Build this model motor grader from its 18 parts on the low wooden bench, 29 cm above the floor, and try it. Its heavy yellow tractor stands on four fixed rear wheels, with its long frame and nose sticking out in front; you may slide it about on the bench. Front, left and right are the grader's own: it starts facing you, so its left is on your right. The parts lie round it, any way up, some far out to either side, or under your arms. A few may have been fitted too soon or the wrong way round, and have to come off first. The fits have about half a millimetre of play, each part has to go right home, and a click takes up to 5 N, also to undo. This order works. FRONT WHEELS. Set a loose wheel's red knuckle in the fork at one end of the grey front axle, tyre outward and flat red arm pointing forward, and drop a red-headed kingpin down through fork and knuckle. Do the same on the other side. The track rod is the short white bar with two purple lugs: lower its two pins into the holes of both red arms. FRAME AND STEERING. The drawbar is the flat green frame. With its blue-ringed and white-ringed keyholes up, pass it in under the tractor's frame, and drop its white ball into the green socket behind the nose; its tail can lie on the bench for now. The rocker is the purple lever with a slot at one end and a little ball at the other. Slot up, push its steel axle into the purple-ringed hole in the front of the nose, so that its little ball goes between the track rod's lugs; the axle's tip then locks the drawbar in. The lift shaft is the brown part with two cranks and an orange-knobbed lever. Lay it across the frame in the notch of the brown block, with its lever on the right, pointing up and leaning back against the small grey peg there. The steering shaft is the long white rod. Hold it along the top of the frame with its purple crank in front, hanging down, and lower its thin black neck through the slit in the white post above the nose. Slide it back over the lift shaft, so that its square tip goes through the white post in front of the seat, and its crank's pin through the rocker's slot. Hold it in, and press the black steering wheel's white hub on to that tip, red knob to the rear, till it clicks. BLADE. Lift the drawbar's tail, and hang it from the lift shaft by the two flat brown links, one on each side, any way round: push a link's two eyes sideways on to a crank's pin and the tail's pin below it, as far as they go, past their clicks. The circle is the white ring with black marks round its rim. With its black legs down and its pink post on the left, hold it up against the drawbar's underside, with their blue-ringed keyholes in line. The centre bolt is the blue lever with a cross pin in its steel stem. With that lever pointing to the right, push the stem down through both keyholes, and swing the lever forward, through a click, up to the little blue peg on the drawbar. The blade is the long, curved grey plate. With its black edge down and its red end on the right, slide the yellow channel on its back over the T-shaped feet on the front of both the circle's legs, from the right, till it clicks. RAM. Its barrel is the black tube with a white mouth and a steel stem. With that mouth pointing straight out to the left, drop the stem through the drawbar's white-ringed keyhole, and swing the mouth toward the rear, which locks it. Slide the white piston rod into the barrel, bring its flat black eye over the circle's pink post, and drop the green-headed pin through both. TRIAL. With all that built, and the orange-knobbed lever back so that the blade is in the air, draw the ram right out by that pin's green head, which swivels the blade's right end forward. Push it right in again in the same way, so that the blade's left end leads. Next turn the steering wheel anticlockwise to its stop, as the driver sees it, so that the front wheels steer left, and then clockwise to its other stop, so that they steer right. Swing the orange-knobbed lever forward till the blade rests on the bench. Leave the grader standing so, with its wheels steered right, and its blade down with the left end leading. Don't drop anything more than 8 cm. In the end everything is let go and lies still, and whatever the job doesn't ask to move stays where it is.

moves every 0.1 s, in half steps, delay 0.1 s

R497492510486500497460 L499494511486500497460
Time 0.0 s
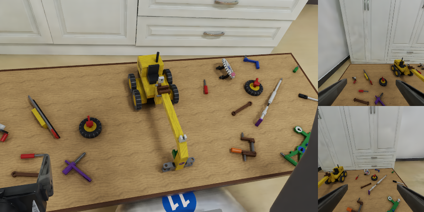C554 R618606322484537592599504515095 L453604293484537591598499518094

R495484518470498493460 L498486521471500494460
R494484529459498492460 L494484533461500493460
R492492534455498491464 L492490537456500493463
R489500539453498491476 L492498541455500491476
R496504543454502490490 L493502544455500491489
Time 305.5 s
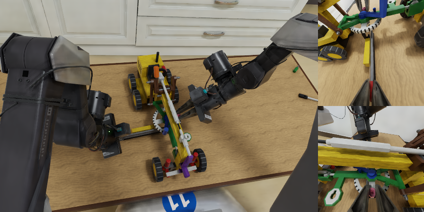C554 R532659353430570490473487595013 L492672342539582541527532409006

L506500501
L506500501
hold
hold
hold
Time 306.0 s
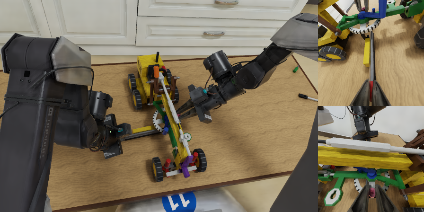C554 R532659353430570490473487595013 L493673342540582541527532409006

hold
hold
L502500501503502499495
L506500501503504499495
L504502500
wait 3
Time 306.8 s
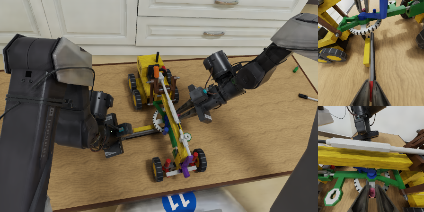C554 R532659353430570490473487595013 L494673343540581542527533410006

hold
L499500497
L497500496
L497500496
L496500498
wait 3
L504500502
L508502502498500499495
L513502502
L514500503
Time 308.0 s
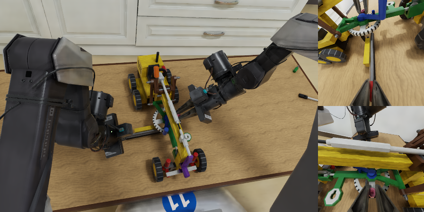C554 R532659353430570490473487595013 L494673342541581541526533409006

L518500505
L520500506
L518498505
L516498504
L516498504
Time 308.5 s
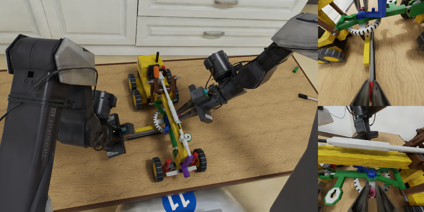C554 R532659353430571490473487596013 L495673342539583541527532409006

R497498501 L516498504
L516498504
R497498501 L514496503
L514496503
L514496503
L514496503
L514496503
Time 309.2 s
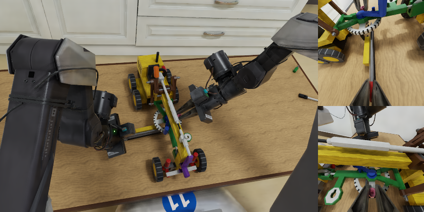C554 R532659353430570490473487595013 L496673343540582541527532409006

L509498500
R505502503 L495500497
R505502503 L495500497
R505502503 L494500499
R505502503 L494502499
R504502502 L496500500
R504500502
L505500503
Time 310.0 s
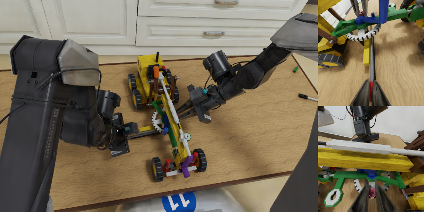C554 R531659353429570489473487595013 L498673343541581541526533409006

L513500505
L517500506
L523500507
L523502507501500503495
L521502506
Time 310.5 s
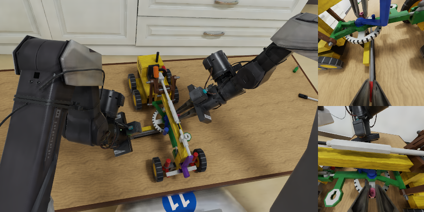C554 R531659353430570489473487595013 L500673344541582541526532409006

L518502505
L516502504
L515502506
L515502506
L510502503
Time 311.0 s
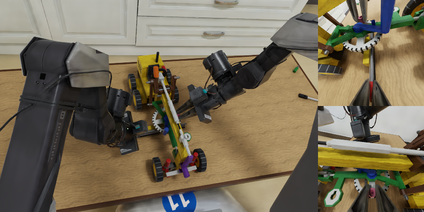C554 R531659353430570489473487595013 L504673345541582541526533409006

L504502502
hold
hold
L503500504500498504495
L504500506501496507495
L503500504502498505495
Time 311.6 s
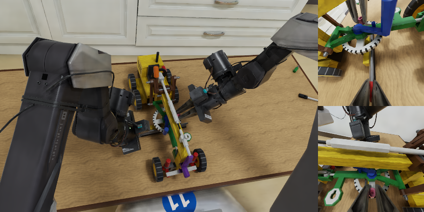C554 R532659353430570490473487595013 L505673345540582541526533409006

hold
hold
hold
L505504503
L513504505
L517504506
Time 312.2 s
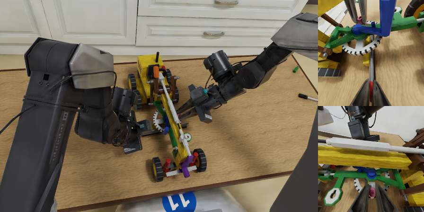C554 R532659353430571490473487595013 L506672346538583542526534409006

L519504507
L517504506
L517504506
L517502506
L515502506
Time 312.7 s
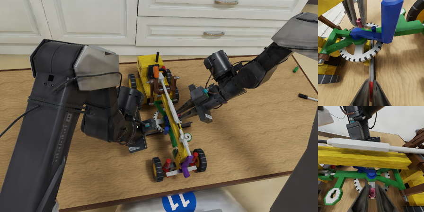C554 R532659353430571490473487596013 L509673347538583541526533409006

R495502497 L517502506501502498495
R491504495499500502490 L517500506501502494495
R490502497 L515500506
R490502497 L513500505
R496502498 L507500504503502499495
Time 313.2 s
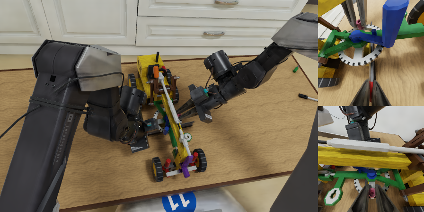C554 R532659353430570490473488596013 L510673347538583541526533409006

R500502500 L501500503502500501495
R504502500502500501490 L495500502501500503495
R504502500 L495500502
R504502500
R504504500
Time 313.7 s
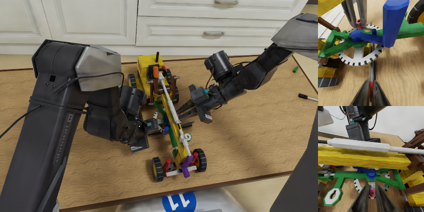C554 R532659353429570490474487596013 L510673347538583541526533409006

R504504500
R504504500
R503502499
R502502501
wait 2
R498502499 L504504502502500496495
R495502497 L508508502502502492495
R492502498 L513506505502502492495
R488502496499500502490 L517502506504502493495
R487502495 L519500507503502495495
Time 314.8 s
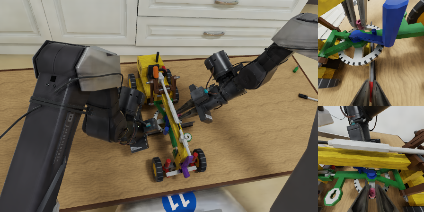C554 R532659353429570490474487596013 L510673347540582541526533409006

R486502497 L520500508504502493495
R490502497 L512500506502500496495
R494502499 L507500504
R497502501502498501490 L501500503502500501495
R502502501 L495500502501498503495
R502504501501500498490 L495500502
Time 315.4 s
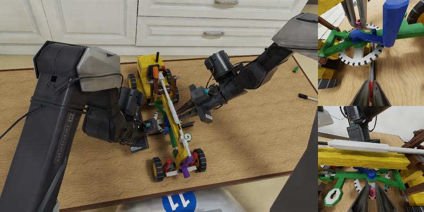C554 R532659353429570490474487596013 L510673347541581541526533409006

R502504501
hold
R502504501
R502504501
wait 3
L496502500
L492502498501500498495
L488504496
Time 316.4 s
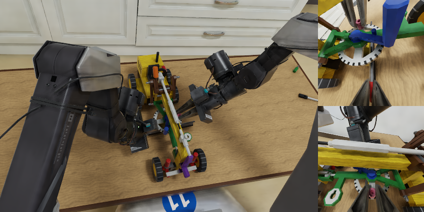C554 R532659353429570490474487596013 L510673347540581542526534410006

L487506495
L483506498499500497495
L481506497
L477506497498500499495
L475508496
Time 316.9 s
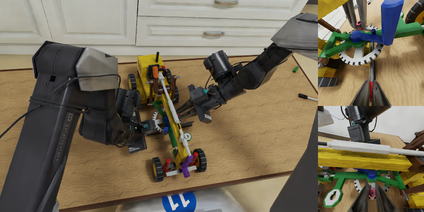C554 R531659353429570490473487595013 L510673347544579542526534410006

L477508497
L479508498
L479508498
L479508498
L479508498
L479508498
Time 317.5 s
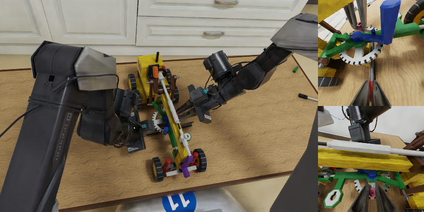C554 R531659353429570490473487595013 L509673347545578542525534410006

L480508499
L480508499
L480508499
L480508499
L480508499
L480508499
L480508499
L480508499
L480508499
L480508499
L482504500499496506495
L482502500498494508495
L482502500499494506495
L484504501499496506495
R496498500 L490502502
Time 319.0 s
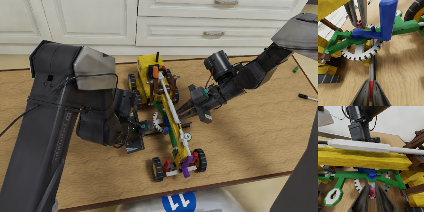C554 R532659353429570490473487596013 L508673347543579543525535410006

R496498500 L490502502
L490502502
L490502502
L492502503
L494502504
L495502502
L495502502
L496502503
L496502503
L496502503
L495502502
L496502500
L496502503
L496502503
L496502503
L497502501
L495506502
L494508504498498499495
L494508504
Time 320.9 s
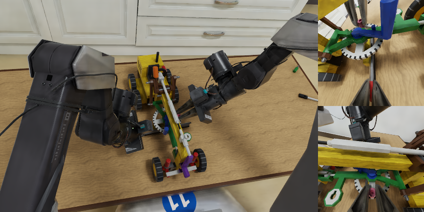C554 R531659353429570490473487595013 L507673347543580543525535410006

L495508502
L496508500
L496508500
L496508500
L496508500
L496508500
L496508500
L496508500
L496508500
L496508500
L496508500
L496508500
L502508501
L510508503
L516506504
L520506506
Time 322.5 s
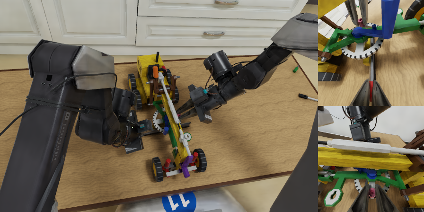C554 R532659353429570490473487595013 L508673347542580542526534410006

L522504505
L526504507
L530502507
L535500507502504492495
R490502497501500503490 L537498508503504490495
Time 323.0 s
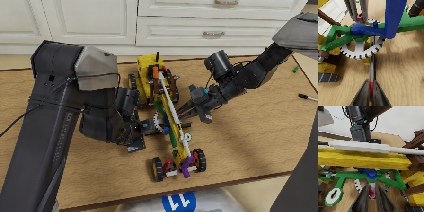C554 R532659353430570490473487596013 L508674347539582542527533409006

R485502494500498504490 L538498506504506488495
R484502496 L538496506505506489495
R489504499 L533496506505506491495
R491504500 L529496504504506493495
R496504500502500501490 L523496503503504495495
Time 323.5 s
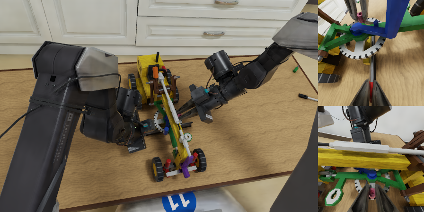C554 R532659353429570489474488596013 L508674347539582542527533410006

R499504502 L517496502504504497495
R501504503503500499490 L515496501
R499504502 L515496501
L515496501
L515496501
L515496501
L515496501
L515496501
L517496502
L517496502
L515496501
L517496502
L517496502
L517496502
L517496502
L513498500503504495495
L510500498502506492495
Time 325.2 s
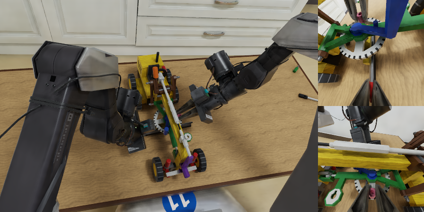C554 R532659353429569489474487596013 L508674347539582542527533410006

L505502498502506492495
L501502498502504492495
L496502498504504493495
L493504496504504493495
L490504497503502495495
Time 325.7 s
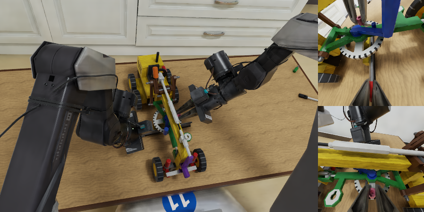C554 R532659353429569490473487595013 L508674347544579542526534410006

L487506500503502495495
L490504502
R504502500 L492506503
R504502500 L492504503
L492504503
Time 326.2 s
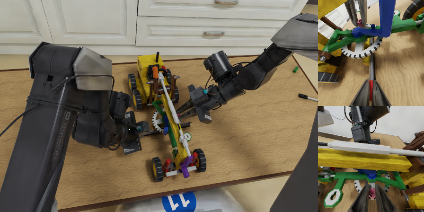C554 R531659353429569490473487595013 L507674347548577543525534410006

L492506503
L492506503
L492504503
L492504503
L492506503
L492506503
L492506503
L492506503
L492506503
L491502504499498506495
L489500508500498509495
L490500506500498509495
L491504504501498507495
L493504505
L494506504
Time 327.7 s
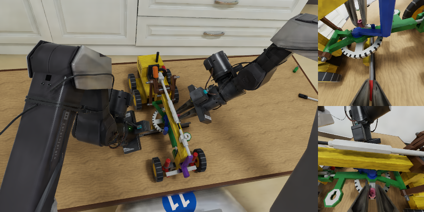C554 R531659353429569490473486595013 L507673347546578542524535409006

L494506504
L494506504
L494506504
L494506504
L494506504
L494506504
L494506504
L494506504
L494506504
L491506504
L490506506498496504495
L491506504
L491506504
L491506504
L491506504
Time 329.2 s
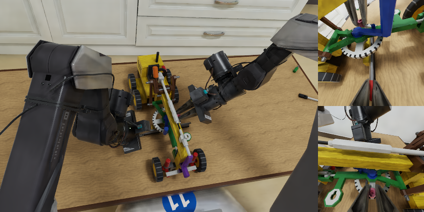C554 R531659353429569490473486595013 L507673347546578542524535409006

L491506504
L491506504
L491506504
L491506504
L491506504
L491506504
L491506504
L491506504
L491506504
L499506506
L507506508
L512508508
L514508507
R496498498 L516506508
R497500496 L519506507
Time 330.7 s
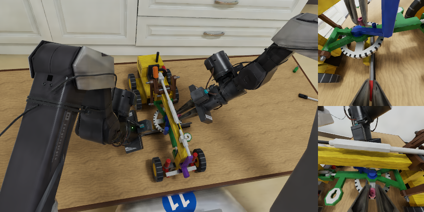C554 R532659353429570490473487595013 L508674347543580542525534409006

R495500497 L523504507501500498495
R495500497 L526504507500502496495
R491500495 L528502507502504492495
R485500494 L532500507505504491495
R481500493498498504490 L534500508505504491495
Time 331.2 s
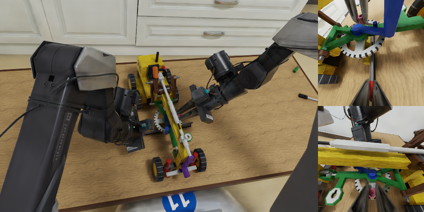C554 R532659353430570490474487596013 L508674348542581542525534409006

R477500493 L534500508505504491495
R481500493 L528498507504504493495
R487500495 L521498506504504497495
R488500496 L520498506504504497495
R491502495503496504490 L516498504
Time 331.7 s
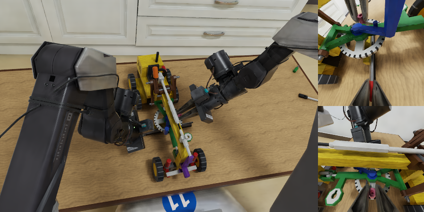C554 R532659353430570489474488596013 L508674348542580542526533409006

R495502497502498501490 L509500505503502499495
R495502497 L509500505
R495502497 L510500503
R495502497 L510500503
R495502497 L510500503
R495502497 L510500503
R495502497 L512500504
R495502497 L510500503
R495502497 L512500504
R495502497 L510500503
R495502497 L510500503
R495502497 L512500504
R495502497 L512500504
R495502497 L512500504
R495502497 L512500504
R495502497 L507500504
R495502497 L504500502504504497495
R495502497 L499502502503504495495
R495502497 L496504500503504495495
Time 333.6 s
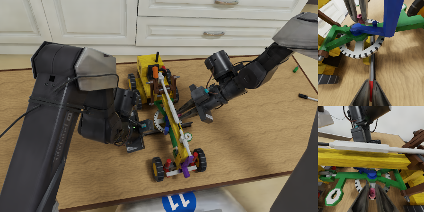C554 R532659353429570489474488596013 L508674348543580542525534409006

R495502497 L494506499
R497500496 L489506499
L487508500500500496495
L484508501
L486506502
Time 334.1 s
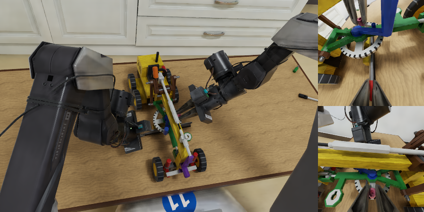C554 R532659353429570489474488596013 L508674347547578542524534409006

L487506503
L488506505
L488506505
L487508503
L487508503
L488506505
L488506505
L489508503
L487508503
L487508503
L487508503
L488506505
L496502507500496504495
L505500507501494507495
L508500506499496506495
L514502507
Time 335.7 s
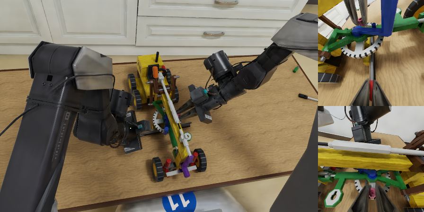C554 R532659353429570490473487595013 L507674347546578542525534409006

L517504506
L521504506
L524502506502502496495
L529500506504504493495
R490502497499498502490 L530500507504504493495
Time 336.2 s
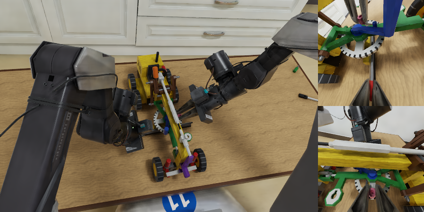C554 R532659353430570490474487596013 L508674347543580542525534409006

R482502495500498504490 L535500507505504491495
R480502494 L535498507505504491495
R480502494499498506490 L537498508505506491495
R486502497 L529498506504506493495
R492502498501498503490 L522498505503504495495
